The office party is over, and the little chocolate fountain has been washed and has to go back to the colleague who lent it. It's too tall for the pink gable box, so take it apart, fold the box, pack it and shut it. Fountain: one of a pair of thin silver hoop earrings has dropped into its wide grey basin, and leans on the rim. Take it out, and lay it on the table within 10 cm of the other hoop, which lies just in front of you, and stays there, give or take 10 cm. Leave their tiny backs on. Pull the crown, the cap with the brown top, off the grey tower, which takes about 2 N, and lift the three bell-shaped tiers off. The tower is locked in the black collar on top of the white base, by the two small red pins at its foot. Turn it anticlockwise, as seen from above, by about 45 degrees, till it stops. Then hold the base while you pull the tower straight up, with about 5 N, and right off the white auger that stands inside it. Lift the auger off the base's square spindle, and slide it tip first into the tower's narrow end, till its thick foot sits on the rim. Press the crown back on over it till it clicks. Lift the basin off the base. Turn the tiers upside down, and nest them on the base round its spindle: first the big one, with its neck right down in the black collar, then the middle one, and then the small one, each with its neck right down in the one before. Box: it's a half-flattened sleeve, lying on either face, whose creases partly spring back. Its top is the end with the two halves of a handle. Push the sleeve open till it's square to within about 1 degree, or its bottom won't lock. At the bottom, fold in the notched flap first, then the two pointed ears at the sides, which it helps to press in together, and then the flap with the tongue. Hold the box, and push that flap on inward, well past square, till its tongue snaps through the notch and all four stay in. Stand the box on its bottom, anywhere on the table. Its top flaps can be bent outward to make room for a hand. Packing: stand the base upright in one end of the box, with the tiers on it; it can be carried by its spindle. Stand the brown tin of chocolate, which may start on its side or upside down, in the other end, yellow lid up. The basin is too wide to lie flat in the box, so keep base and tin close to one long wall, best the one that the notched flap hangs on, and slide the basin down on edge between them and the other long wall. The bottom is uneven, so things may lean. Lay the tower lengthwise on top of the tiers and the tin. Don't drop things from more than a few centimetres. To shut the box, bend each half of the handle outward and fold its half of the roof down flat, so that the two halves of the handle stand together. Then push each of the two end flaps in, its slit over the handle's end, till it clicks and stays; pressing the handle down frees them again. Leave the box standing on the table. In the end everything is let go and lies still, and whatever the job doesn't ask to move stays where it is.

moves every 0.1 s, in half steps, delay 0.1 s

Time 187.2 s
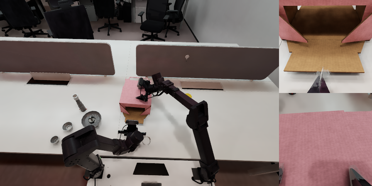C550 R498671397420558517521500598087 L491697346505548588600504493000

R509526499496502493500 L507530517494500494500
R509524499496502493500 L508508528498502493500
R509526499496502493500 L511498533500502494500
R509524499496502493500 L511498533
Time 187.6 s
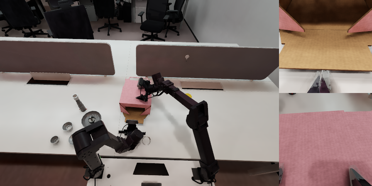C550 R498671397420558517521500598087 L491701351505550586600502493000

R509524499496502493500 L511488533503502497500
R509526499496502493500 L508478534505502497500
R509524499496502493500 L508462534507502496500
R509524499496502493500 L509450532509502497500
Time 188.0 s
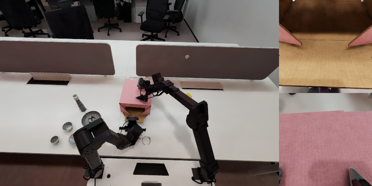C550 R498671397420558517521500598087 L491698356505549587600502493000

R509526499496502493500 L508448534513502498500
R509526499496502493500 L508452536513502498500
R509524499496502493500 L507454546516502495500
R509524499496502493500 L510450555523500492500
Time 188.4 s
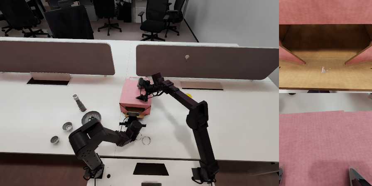C550 R498671397420558517521500598087 L492691362506544590600503492000

R509526499496502493500 L510460557523500492500
R509524499496502493500 L509470553521500494500
R509526499496502493500 L510478549519502493500
R509524499496502493500 L509482547516502495500
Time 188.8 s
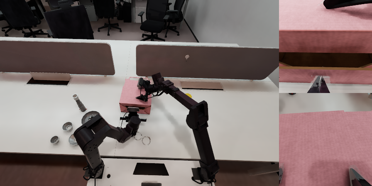C550 R498671397420558517521500598087 L493688371506533594600503493000

R509524499496502493500 L509486538512502495500
R509526499496502493500 L507488531510502495500
R507526496495502494500 L508492528506502495500
R506526494494500494500 L506496527504502495500
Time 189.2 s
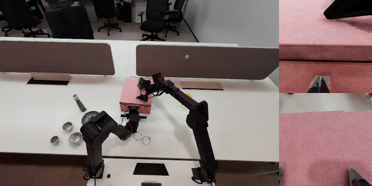C550 R499671398420557519522498598087 L493688376506529596600502494000

R505526491494500494500 L506498527
R503524490494500494500 L506500527
R503524490494500494500 L505500518
R503524490494500494500 L505498510
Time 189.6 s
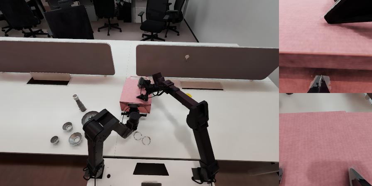C550 R499671398420558519522498598087 L493688379506528596600502494000

R503524490494500494500 L504496507
R503524490494500494500 L504496507
R503524490494500494500 L505496506
R503524490494500494500 L505496506
R504524489494500494500 L503496505
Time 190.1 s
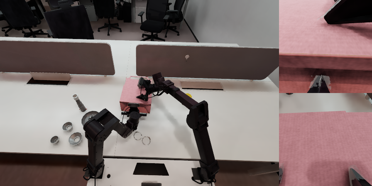C550 R499671398420557519522498598087 L493688380506529596600501493000

R503524490494500494500 L503496503
R503526490494500494500 L503496503
R503524490494500494500 L501496502
R503524490494500494500 L502496501
R503524490494500494500 L502496501
R503524490494500494500 L502496501
R503524490494500494500 L502496501
R503524490494500494500 L502496501
R503524490494500494500
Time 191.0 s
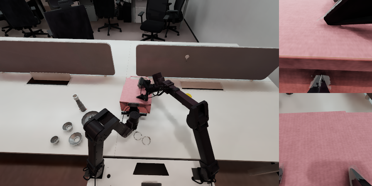C550 R499671398420557519522498598087 L494688380507528596600501493000

R503526490494500494500
R503524490494500494500 L500494466496500501500
R503524490494500494500 L495488434491500501500
R503524490494500494500 L490494411486498504500
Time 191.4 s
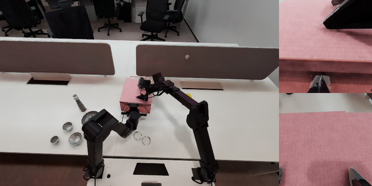C550 R499671398420557519522498598087 L494685376509528596600499491000

R503524490494500494500 L484504407482496505500
R503524490494500494500 L481506406481496507500
R503524490494500494500 L479506406481496509500
R503524490494500494500 L479514439486494510500
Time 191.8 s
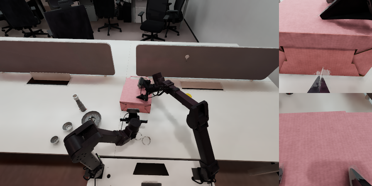C550 R499671398420557519522498598087 L494681359510535593599497490000

R504526489494500494500 L479520473491494510500
R503524490494500494500 L482520490495494509500
R503526490492500493500 L486516492496496507500
R503526490492500493500 L485514493498496508500
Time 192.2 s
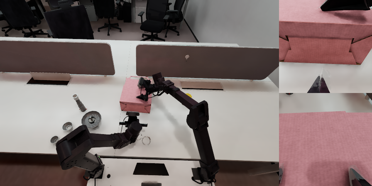C550 R499671398421558519522498598087 L494682356509538592600498491000

R503524490494500494500 L485514493498496508500
R504524489494500494500 L489510495498498506500
R503524490494500494500 L495506496
R503524490494500494500 L499504498
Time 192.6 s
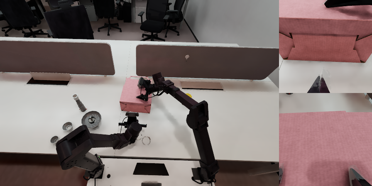C550 R499671398421558519522498598087 L492683356507539592600500492000

R503524490494500494500
R503524490494500494500
R504526489494500494500
R503524490494500494500
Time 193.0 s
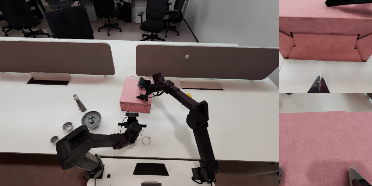C550 R499671398420557519522498598087 L492683356507539592600501493000

R501516496494500494500 L476478489
R500510500494500494500 L453456475
R502492499494500494500 L431438492486502512500
R506476495 L419440511472506525500
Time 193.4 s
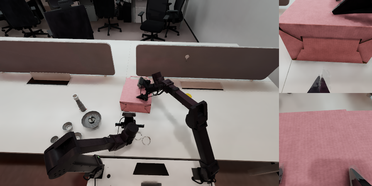C550 R499671398422560517522500598087 L484675354506540592600501493000

R528456504498500499460 L409440531457512533500
R548436515501500504460 L407444538447516538500
R559432541480514532460 L407442543441518530524
R562436563460528557473 L408444541439520521524
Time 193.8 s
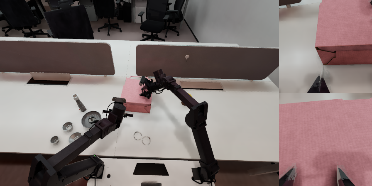C550 R510668403423561517530511595037 L463659365498567574598517487013

R554446569442538574485 L409444539443520508518
R547444565436538579495 L411440538447520496500
R541436558432530580500 L414436536450518485500
R543430559428520578500 L416436535453516477500
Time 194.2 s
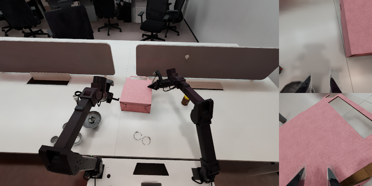C550 R521667415410539522542557571028 L446647375503585553597511477023

R545450551421510572500 L454464513470512482500
R544468541418502569500 L493494489484510491500
R523482515433492555500 L515500486494508494500
R507490496448486541500 L509496497499504496500
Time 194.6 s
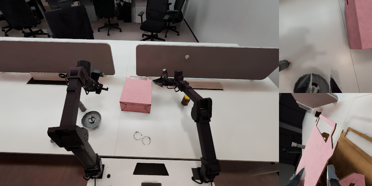C550 R530671426403511520515597520028 L439643376510591540596502473023

R498498487459482531500 L508496500
R500502485462482528500 L506496500
R502490486480484519500 L504498499
R505470485499488510500 L504500499
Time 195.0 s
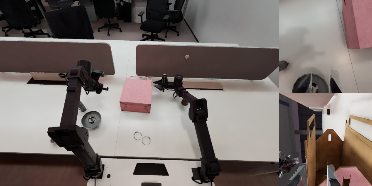C550 R530678425401502515502600495028 L440642376511591540596501472023

R502454486511490505500
R502454486513490504500
R502458486514490502500
R502458486514490502500
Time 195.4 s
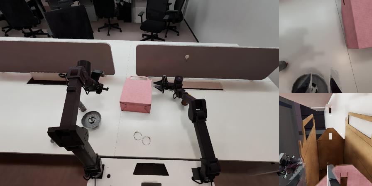C550 R530677425401501513500600495028 L440642376512591540596500471023

R501464490514494502500
R500472494510496501500
R499486498
hold
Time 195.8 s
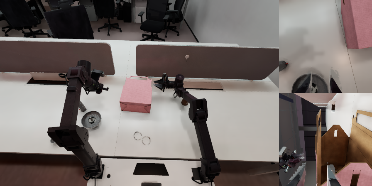C550 R530673424401500511500600500028 L440642376512591540596500471023

hold
hold
hold
R482502499498502501500
